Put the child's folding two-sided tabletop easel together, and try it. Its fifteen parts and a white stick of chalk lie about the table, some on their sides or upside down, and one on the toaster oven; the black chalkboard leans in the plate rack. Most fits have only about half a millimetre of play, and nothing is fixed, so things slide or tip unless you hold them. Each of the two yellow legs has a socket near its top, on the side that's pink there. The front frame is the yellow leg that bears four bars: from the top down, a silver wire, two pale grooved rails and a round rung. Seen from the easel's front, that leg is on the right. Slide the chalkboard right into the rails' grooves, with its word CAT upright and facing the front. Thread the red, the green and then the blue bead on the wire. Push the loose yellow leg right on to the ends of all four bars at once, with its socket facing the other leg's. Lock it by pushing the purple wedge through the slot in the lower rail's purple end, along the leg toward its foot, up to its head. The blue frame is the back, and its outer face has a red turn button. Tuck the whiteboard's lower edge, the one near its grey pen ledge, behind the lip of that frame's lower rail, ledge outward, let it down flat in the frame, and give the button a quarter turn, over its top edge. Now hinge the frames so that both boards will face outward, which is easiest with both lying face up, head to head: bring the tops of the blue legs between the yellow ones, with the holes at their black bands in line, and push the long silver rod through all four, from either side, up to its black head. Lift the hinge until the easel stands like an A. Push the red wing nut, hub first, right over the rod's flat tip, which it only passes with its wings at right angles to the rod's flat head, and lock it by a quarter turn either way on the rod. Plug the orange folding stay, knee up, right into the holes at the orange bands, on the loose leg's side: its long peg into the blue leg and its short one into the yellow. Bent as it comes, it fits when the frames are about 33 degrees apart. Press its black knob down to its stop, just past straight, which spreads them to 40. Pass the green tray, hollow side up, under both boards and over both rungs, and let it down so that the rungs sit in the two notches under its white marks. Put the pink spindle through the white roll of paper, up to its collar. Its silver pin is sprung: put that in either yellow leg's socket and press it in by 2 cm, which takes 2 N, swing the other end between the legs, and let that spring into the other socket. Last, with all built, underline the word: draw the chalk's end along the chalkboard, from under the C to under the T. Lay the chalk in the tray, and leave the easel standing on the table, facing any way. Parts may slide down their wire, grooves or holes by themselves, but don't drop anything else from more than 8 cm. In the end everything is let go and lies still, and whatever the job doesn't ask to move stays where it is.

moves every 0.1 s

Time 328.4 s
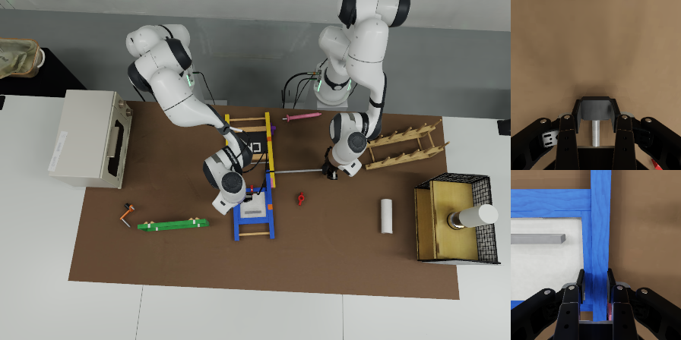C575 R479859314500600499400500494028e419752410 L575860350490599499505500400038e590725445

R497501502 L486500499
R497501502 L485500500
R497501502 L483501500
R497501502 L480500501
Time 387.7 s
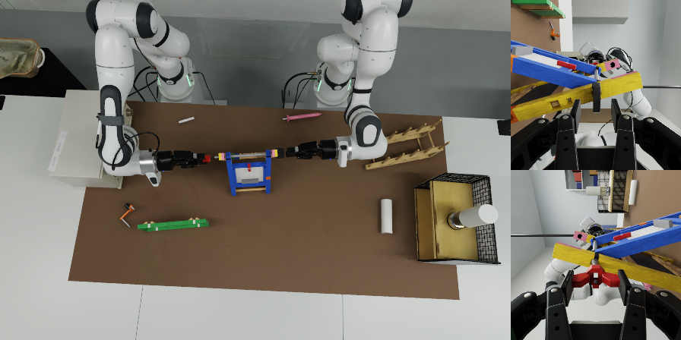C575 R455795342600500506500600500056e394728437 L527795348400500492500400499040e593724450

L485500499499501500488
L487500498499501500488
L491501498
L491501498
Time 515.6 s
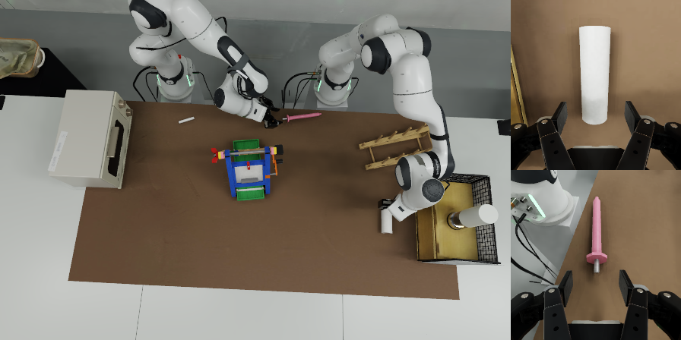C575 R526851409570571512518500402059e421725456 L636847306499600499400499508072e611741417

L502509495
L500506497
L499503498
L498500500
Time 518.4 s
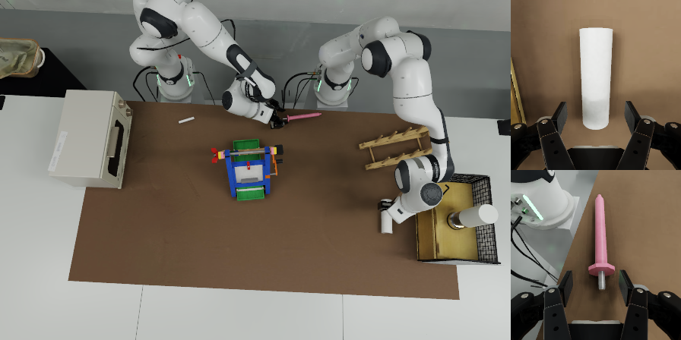C575 R533858412570570514517503401059e428729450 L636849305500600501400500508072e612742415

R507507495497499501500
R506507496
R504506497
R502504498
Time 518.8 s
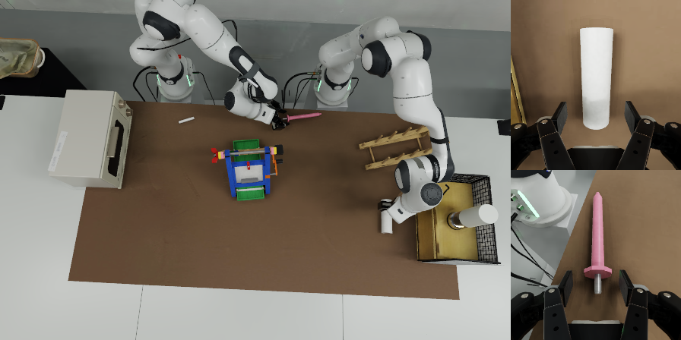C575 R534860411569571513518501402059e430730449 L636849305500600501400500508072e612742415

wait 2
R499497500
R499497500
R499498500
R499498501
R499498501
R499498501
R499498501
R499498501
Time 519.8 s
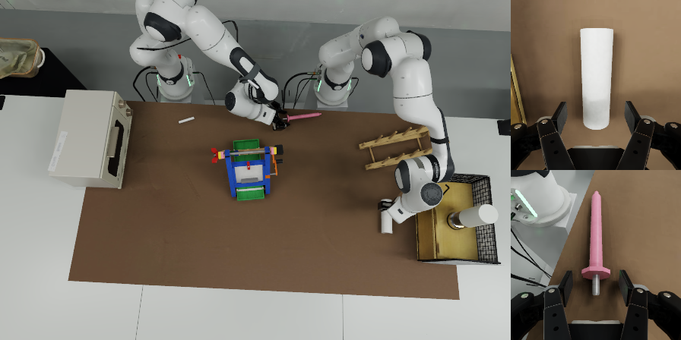C575 R535860411569571513518500402059e431731449 L636849305500600500400500508072e612742415

R498498501500500500460
R498498501500500500460
R498499501500500500460
R498500501500500500460
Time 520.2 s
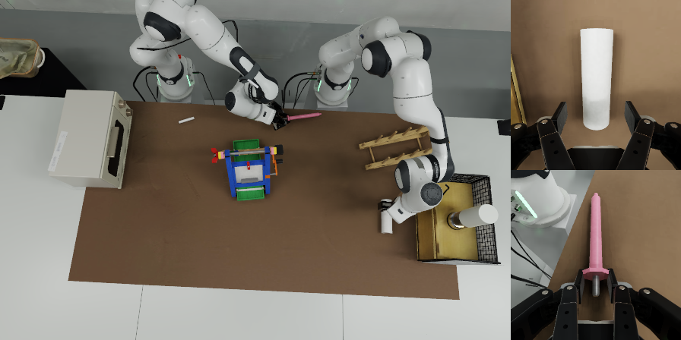C575 R535860410570571512518500402032e430731449 L636849305500600500400500508072e612742415

R498501501500500500468
R498500501500500500468
R498500501500500500468
hold
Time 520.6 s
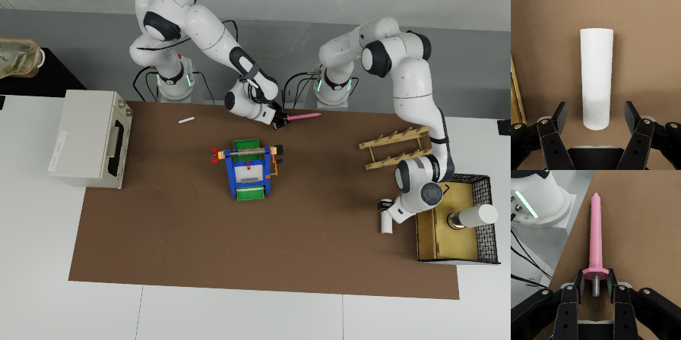C575 R535860411570571512517500401032e430731449 L636849305500600500400500508072e612742415

hold
hold
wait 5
L500510499
L500517499
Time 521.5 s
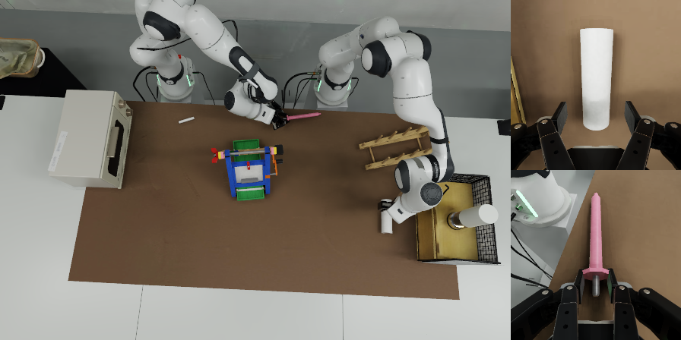C575 R534860411570571512517500402032e430730449 L636849305500600500400500508072e612742415

L500522499
L500523499
L501521498
L501517498
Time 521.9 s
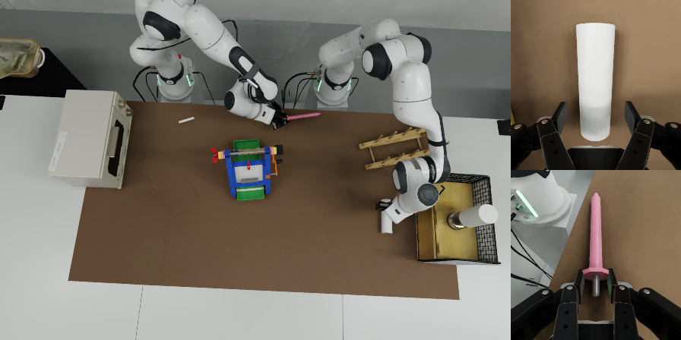C575 R534860411570571512517500402032e430730449 L636855306499600500400499508072e613744413

L501514497
L501513497
L501512497
L501512497
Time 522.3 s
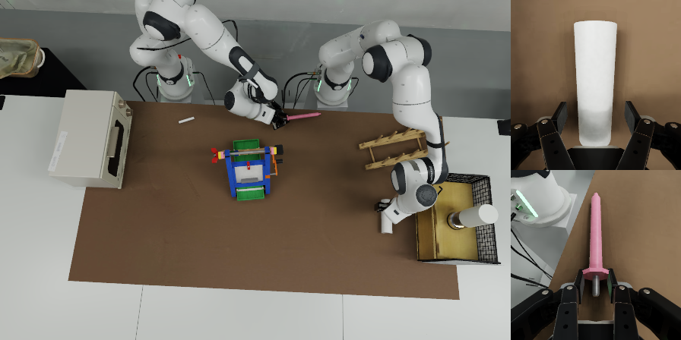C575 R534860411570571512517500402032e430730449 L636858305499600500400499508072e613745413

L502510497
L502508497
L502505498
L501504498
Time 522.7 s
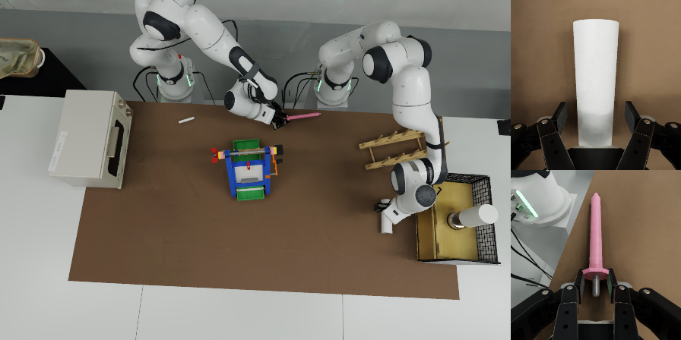C575 R534860411570571512517500402032e430730449 L636860305498600500400498508072e614745412

L501503498
L501503498
L501503498
L501502498500500499460
L500501498500500499460
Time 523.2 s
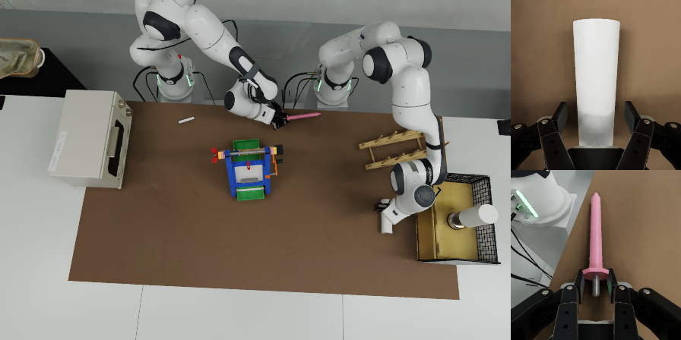C575 R534860411570571512517500402032e430730449 L636861305499600500400499508063e613746412

L501500498500500499460
L501499498500500500460
L501499498500500500460
L501499498500500500460
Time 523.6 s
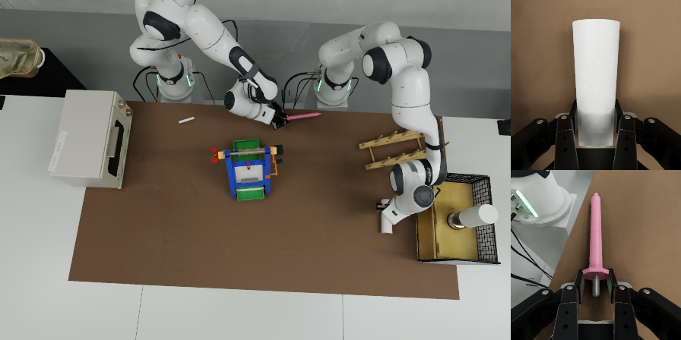C575 R534860411570571512517500402032e430730449 L636861305500600500400500508042e613746411

L501499498500500500460
hold
hold
hold
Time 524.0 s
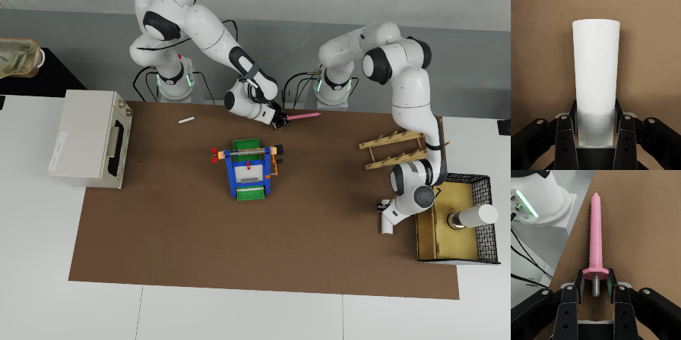C575 R534860411570571512517500402032e430730449 L636861305500600500400500508042e613746411

hold
hold
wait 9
R500488500 L500487501
R500476500 L500475501
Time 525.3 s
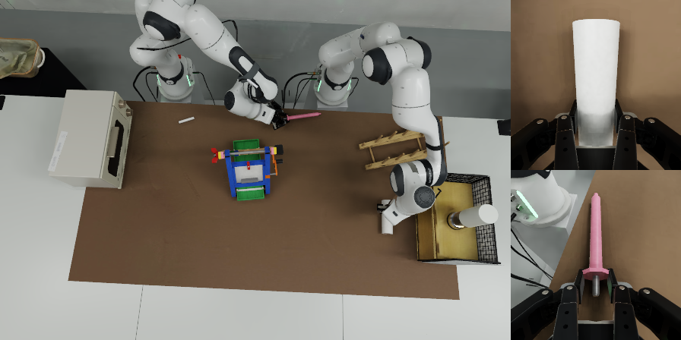C575 R535859411570571512518500402032e430730450 L636860305500600500400500508042e613746411

R499463499501501501490 L499464501
R497453500502503503490 L498456502
R491450500505509508490 L496451504501499501490
R485452501508513513490 L494449505502499502490
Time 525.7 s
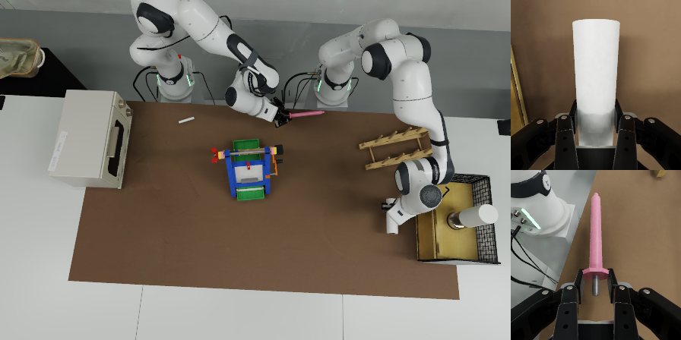C575 R536847409568572512514503401032e425727455 L638848304502600501400501507042e612743414

R482456502509516515490 L481447514507494505490
R483468502506514513490 L480462512506495506490
R483469502507515513490 L470461517509492508490
R483473501507515513490 L463471521510490508490
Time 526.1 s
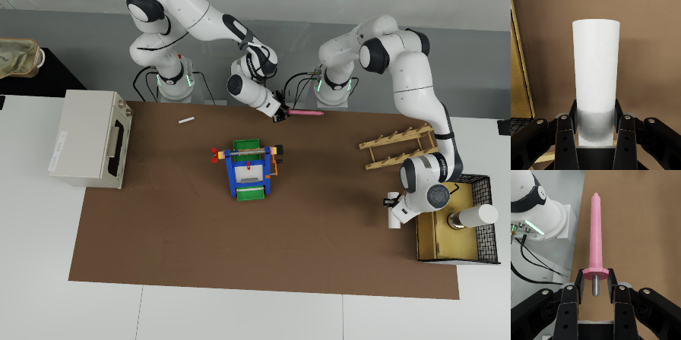C575 R533837408560580509501511401032e418724462 L633836309498599510400498502042e610741416

R484473500507515513490 L457477525511489509490
R484472498507515513490 L454482526510490508490
R486479498505511509490 L465488519507493507490
R488478497505511509490 L465491520506493506490
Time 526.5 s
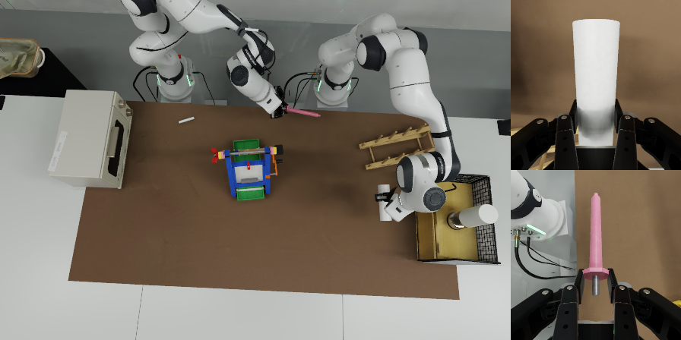C575 R530830408552585508488516402032e413722466 L623831316493598521400494493042e608740417

R490477496505512510490 L463493523507492507490
R490473495506513511490 L457493528508491507490
R494477495504511508490 L465495523506493506490
R494476495504511509490 L464496526506493506490
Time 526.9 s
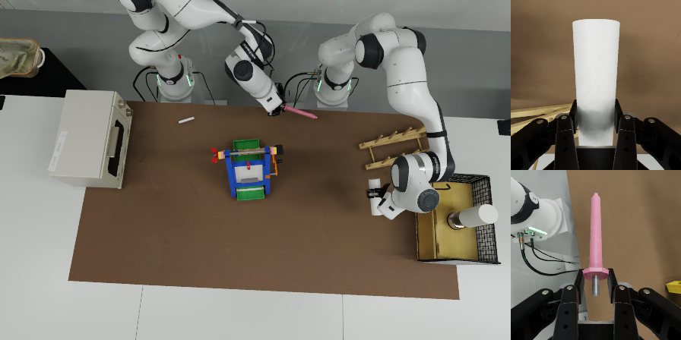C575 R527824408545589508477520405032e411722468 L614830322487595528401491485042e606739418

R493476495505512510490 L461496529506493506490
R493473495505513511490 L457497533507492507490
R495478495503511509490 L465497527505493506490
R495477494503511509490 L464497528506493506490
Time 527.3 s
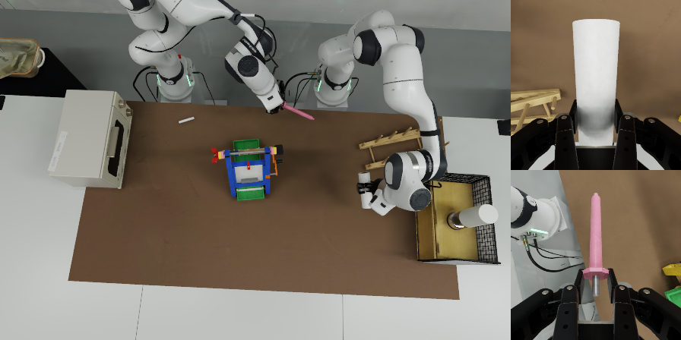C575 R526818407539592509468523408032e410722469 L605830327482592534403489479042e604737419

R494477495504512510490 L461497531506492506490
R493474494505513512490 L456497534508492506490
R495479494503511509490 L465497527505494505490
R496478493503511510490 L464497528506493505490
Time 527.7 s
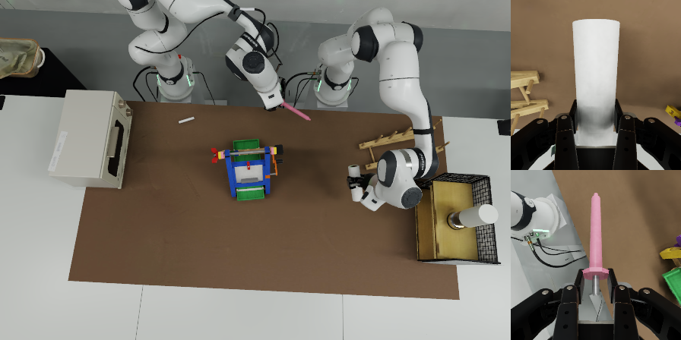C575 R523811407531594511457525413032e410722469 L595829335476588540405487472042e602736421

R495478493503512511490 L462496530506492506490
R495475492504513512490 L457497534508491506490
R498480491503511510490 L466497528506493505490
R499480490503511510490 L465497528506493505490
